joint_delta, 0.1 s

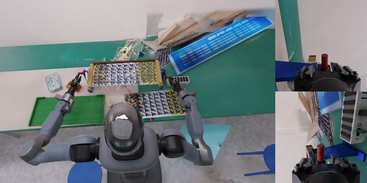R joints -71 51 43 106 139 -14 30, 563 -351 168, 90 28 -33, -35 0 -94, 37. L joints 55 -23 -4 -87 -153 10 21, 621 397 210, 95 -31 -1, 0 -1 100, 37. Camera -116 -39 1245, 47 -3 -88, -6 -100 0

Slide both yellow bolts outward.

R406527555611480549498463 L630578433389436411531463
